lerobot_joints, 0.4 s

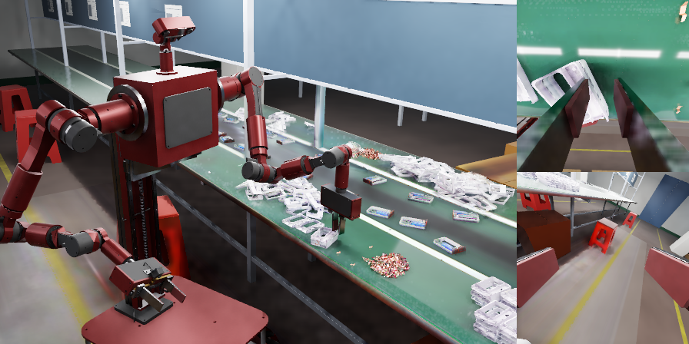R joints 72 -67 -84 -117 15 31 -10, 423 -423 103, 93 1 -36, 13 -94 31, 92. L joints -118 -116 92 -87 24 117 -74, 546 294 57, -1 0 -100, 94 -34 -1, 25. Torso joints 579. Base. Camera 1279 -1223 880, -55 76 -34, 81 58 0
{"right_j1.pos": 71.6, "right_j2.pos": -66.9, "right_j3.pos": -83.7, "right_j4.pos": -117.3, "right_j5.pos": 15.4, "right_j6.pos": 30.6, "right_j7.pos": -10.2, "right_grip.pos": 100, "left_j1.pos": -118.0, "left_j2.pos": -116.4, "left_j3.pos": 92.4, "left_j4.pos": -86.6, "left_j5.pos": 24.5, "left_j6.pos": 116.8, "left_j7.pos": -74.2, "left_grip.pos": 28, "t1.pos": 579.0, "forward.pos": 0.0, "left.pos": 0.0, "turn_left.pos": 0.0}

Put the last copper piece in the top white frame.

{"right_j1.pos": 71.6, "right_j2.pos": -66.9, "right_j3.pos": -83.7, "right_j4.pos": -117.3, "right_j5.pos": 15.4, "right_j6.pos": 30.6, "right_j7.pos": -10.2, "right_grip.pos": 100, "left_j1.pos": -123.6, "left_j2.pos": -107.0, "left_j3.pos": 98.7, "left_j4.pos": -76.5, "left_j5.pos": 10.1, "left_j6.pos": 113.0, "left_j7.pos": -44.8, "left_grip.pos": 32, "t1.pos": 579.0, "forward.pos": -0.1, "left.pos": 0.1, "turn_left.pos": 0.0}
